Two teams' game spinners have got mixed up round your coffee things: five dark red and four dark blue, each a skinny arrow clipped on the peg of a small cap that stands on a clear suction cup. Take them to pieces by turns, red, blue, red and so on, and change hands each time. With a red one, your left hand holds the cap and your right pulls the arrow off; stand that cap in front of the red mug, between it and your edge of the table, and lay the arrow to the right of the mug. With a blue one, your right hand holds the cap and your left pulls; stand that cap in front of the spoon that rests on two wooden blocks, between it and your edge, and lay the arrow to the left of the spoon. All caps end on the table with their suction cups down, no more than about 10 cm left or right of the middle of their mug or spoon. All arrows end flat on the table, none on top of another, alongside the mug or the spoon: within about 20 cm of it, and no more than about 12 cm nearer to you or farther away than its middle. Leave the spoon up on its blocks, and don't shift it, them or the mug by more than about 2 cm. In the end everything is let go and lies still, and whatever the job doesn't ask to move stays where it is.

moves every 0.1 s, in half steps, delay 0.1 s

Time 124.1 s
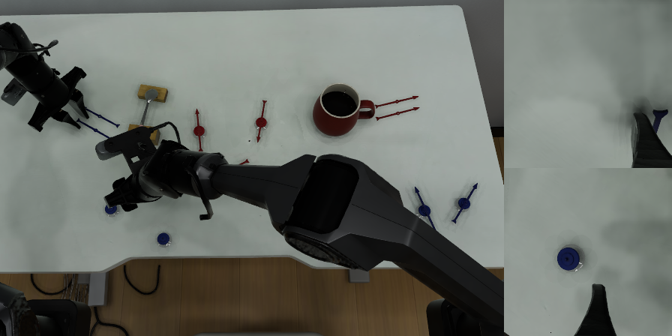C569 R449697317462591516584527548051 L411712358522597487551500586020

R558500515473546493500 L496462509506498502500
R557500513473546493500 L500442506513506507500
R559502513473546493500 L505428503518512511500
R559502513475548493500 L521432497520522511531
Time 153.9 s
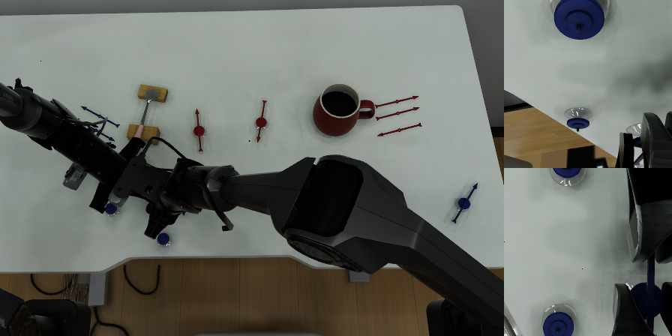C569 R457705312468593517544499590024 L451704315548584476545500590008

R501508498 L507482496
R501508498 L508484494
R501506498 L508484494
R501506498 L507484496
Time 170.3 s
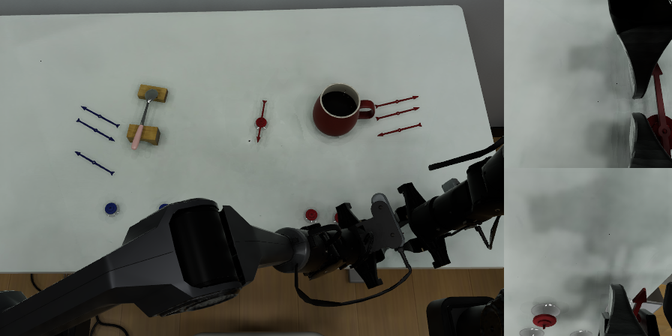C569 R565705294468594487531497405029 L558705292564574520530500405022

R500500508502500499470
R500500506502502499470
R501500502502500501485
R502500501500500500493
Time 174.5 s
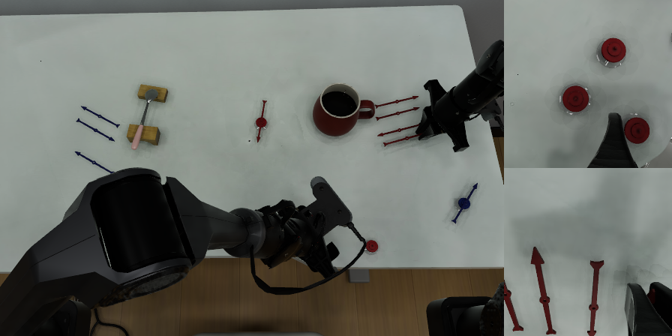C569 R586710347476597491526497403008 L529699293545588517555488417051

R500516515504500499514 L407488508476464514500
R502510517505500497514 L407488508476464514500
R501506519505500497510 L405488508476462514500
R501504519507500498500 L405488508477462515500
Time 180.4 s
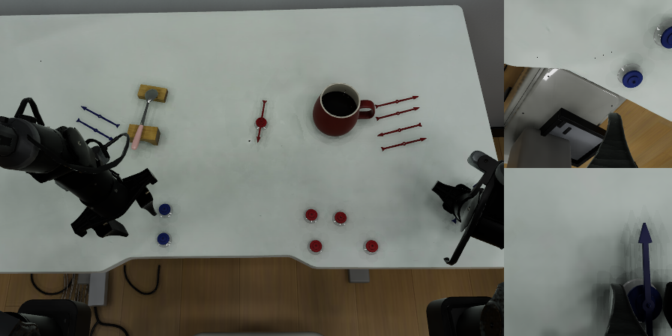C569 R603711313530588536579498439026 L452689299525596486580488558051

R498500499500500500489
R498474499504500501489
R496450499506498500489
R481432495508492502490
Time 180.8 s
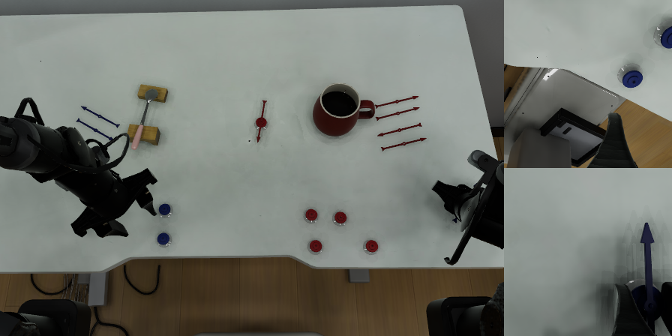C569 R602708314530587539580499439024 L452689299525596486580488558051

R465428491505486505490
R470454488501488504490
R480480489497494503490
R490496489
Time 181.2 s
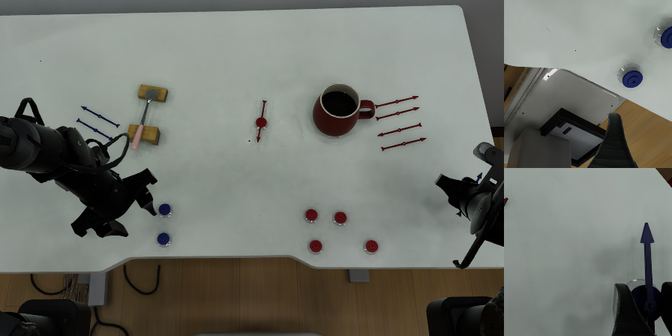C569 R599700314527586543583503444024 L452689299525596486580488558051

R494498490
R496498491
R496498491
R498498491
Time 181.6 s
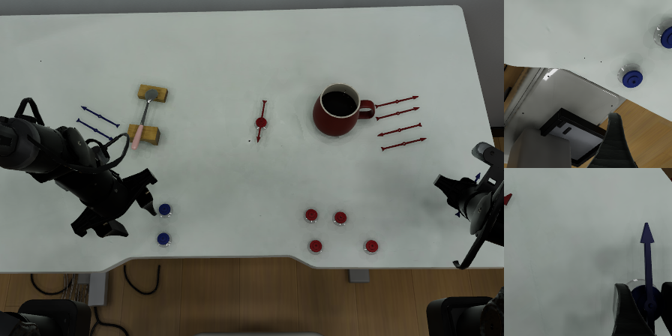C569 R598699314526586543583503444024 L452689299525596486580488558051

R500500494
hold
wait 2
R472494497497488503490
R444488493495476505490
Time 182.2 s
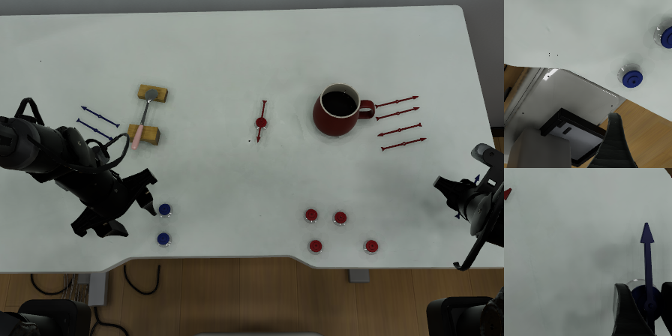C569 R598699313525587542583502445024 L452689299525596486580488558051

R422490492490464506490
R413496492490460508490
R411500491488456507490
R411500491490456506490
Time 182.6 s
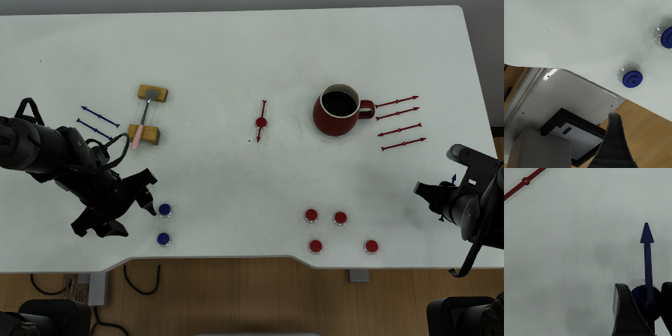C569 R586698312515590542592503460024 L452689299525596486580488558051

R411500491491456504490
R411502491493456504490
R411502493493456504490
R410500497495456505490
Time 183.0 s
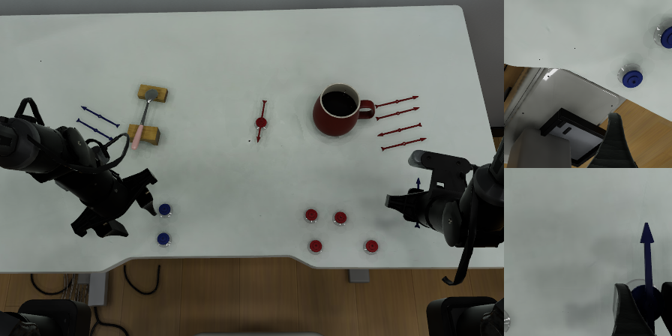C569 R570698309502593537599503487024 L452689299525596486580488558051

R407500500497456503490
R406500502499456504490
R406498502499458504490
R406498502501458504490
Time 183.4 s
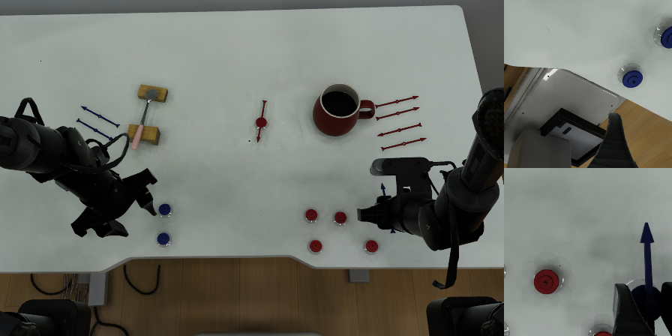C569 R556698307492594534599505511024 L452689299525596486580488558051

R406498502501460504490
R406498502501460504490
R407498500501462504490
R405498500501462504490
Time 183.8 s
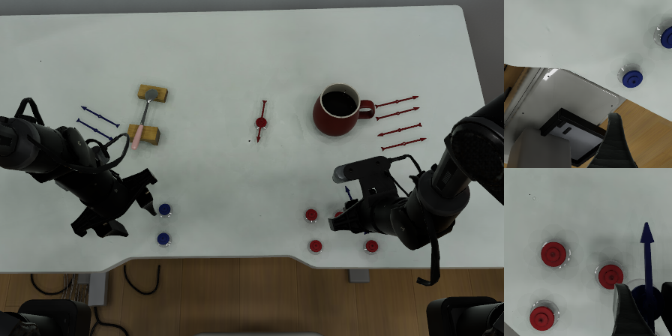C569 R544698306484594531595507529024 L452689299525596486580488558051

R405496500501464502490
R405496498503466503490
R405498498503466503490
R408500496503468503490
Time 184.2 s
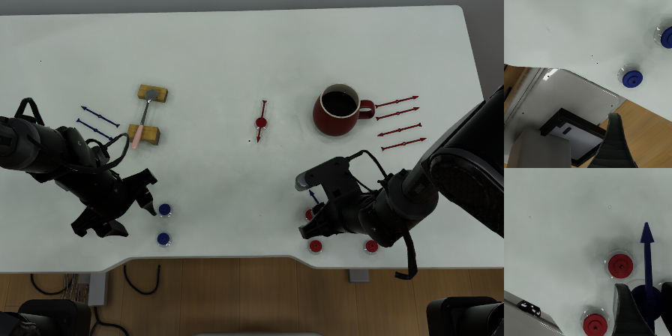C569 R529698305477593528588508547024 L452689299525596486580488558051

R408502496501468502490
R408502494501470502490
R408502494501470502490
R408502494503472503490
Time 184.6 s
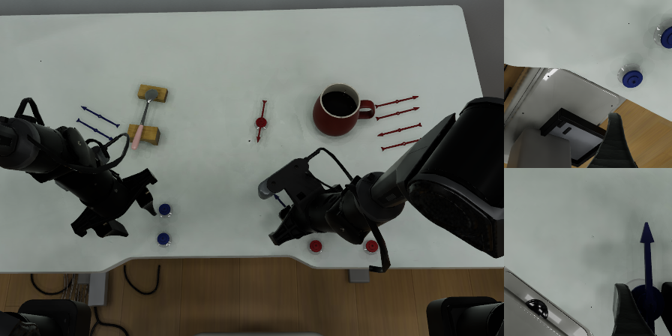C569 R514697305470592524578509562024 L452689299525596486580488558051

R409502492504474501490 L492498500498490499500
R409500492504476501490 L481496501494482498500
R408500494504476501490 L475496500490476499500
R408500494504478501490 L471496499488474499500
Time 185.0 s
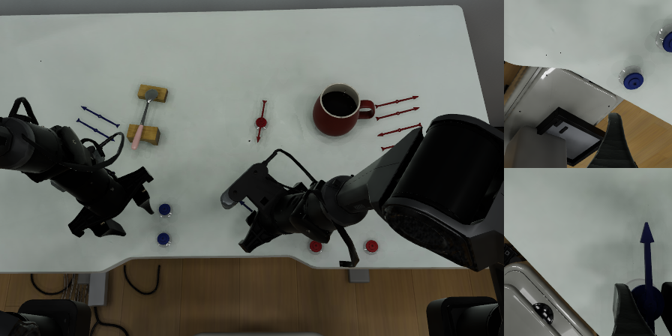C569 R500697303466592521568508573024 L450689300526596486577488563051

R408500494506478502490 L473496499488474499500
R408500494506478502490 L471496501490474497500
R408500494505478503490 L470496503490474497500
R408498494505480503490 L470496503490476497500
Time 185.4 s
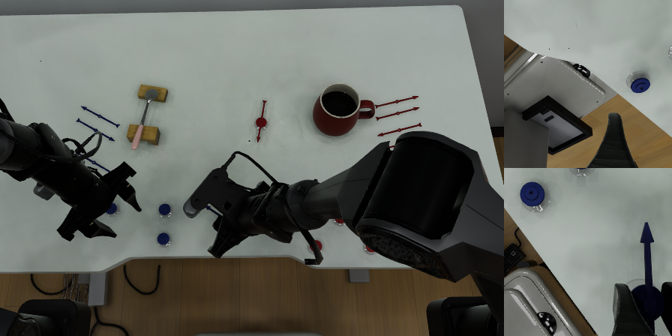C569 R485697302463591519558507581024 L445688300529594485566492575051

R408498494505480503490 L472496503488474497500
R406498494505480503490 L472496503491474496500
R408498494507482504490 L474496505491476496500
R408498494507482504490 L473498507491476496500
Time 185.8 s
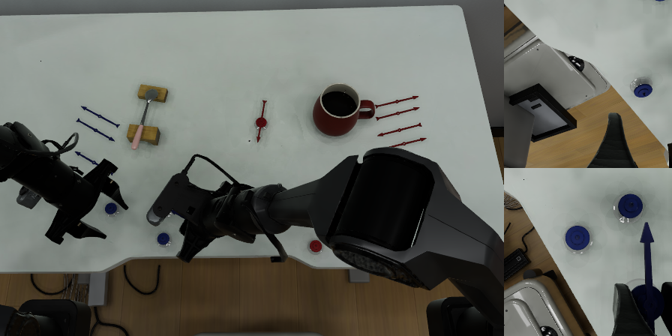C569 R469698300459590517547505588024 L440687299534593484552496585051

R408498494507484504490 L477502508491474496500
R410498495507484504490 L481506508491474496500
R437498496505490503490 L488506505493482496500
R447506496505490503490 L495510505493484496500
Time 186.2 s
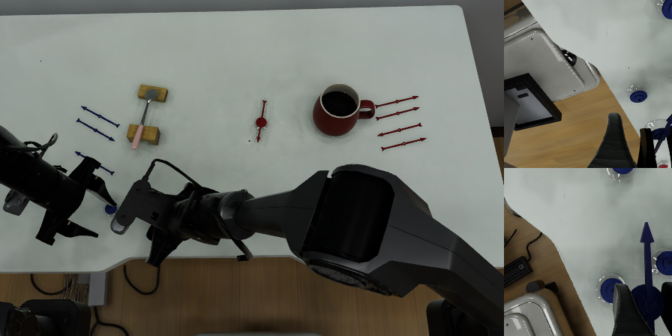C569 R456698299456588516540503592024 L436687300538591485541498591051

R451510499506492502490 L497512503493486496500
R449512499506492502490 L497514503493486496500
R459508499504492501490 L497512503495488497500
R469512500504494501490 L499514504499494498500
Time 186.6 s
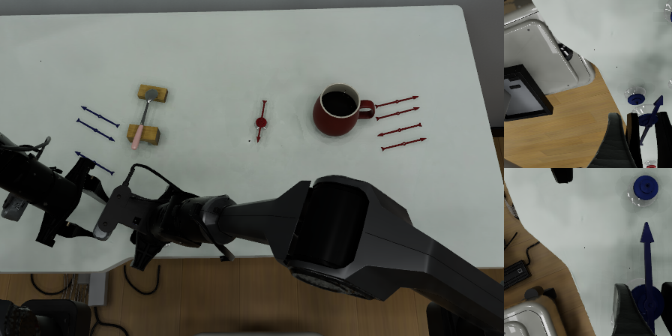C569 R449700298456588516535501594024 L435689300541590485534500594051

R475514502 L499514504
R477514502 L499516504
R479512501 L497516505
R479510501502498501490 L497518505
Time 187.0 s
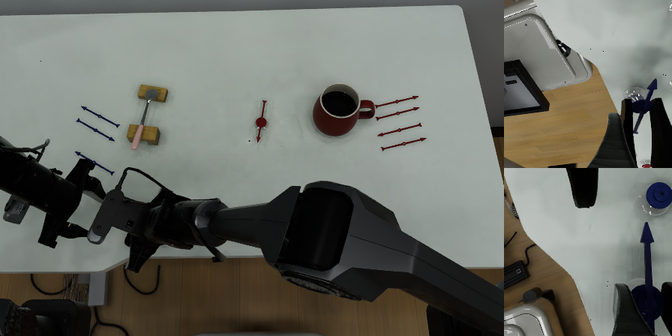C569 R447703298456588516534500594024 L436690300542589485533501594051

R479510503 L497518505
R481510503 L497516505
R485506502 L497514505
R487502503 L497510505
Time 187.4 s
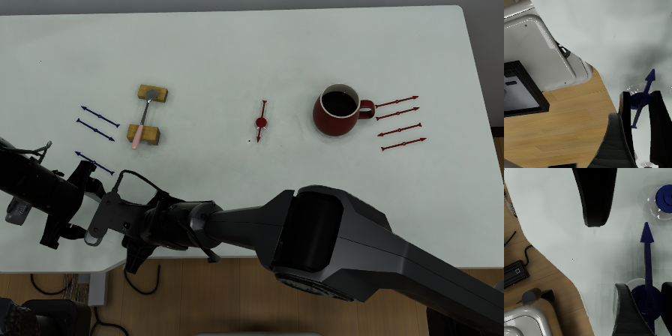C569 R446705298456589516533500594024 L436691300542589485533501594051

R489498501 L497508505
R489496501 L497508505
R489496503 L497508505
R489494503 L497506505
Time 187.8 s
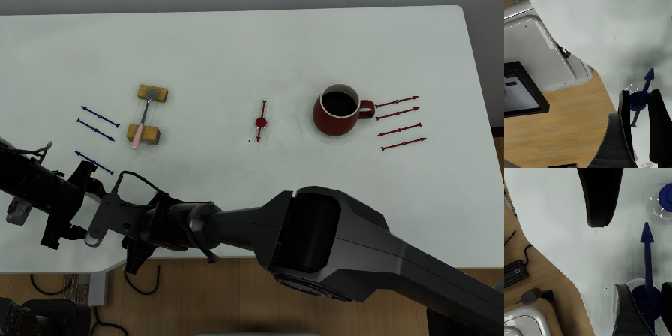C569 R445706298456589516533500594024 L436692300542589485533501594051

R491496502 L497504503
R496498501
hold
hold
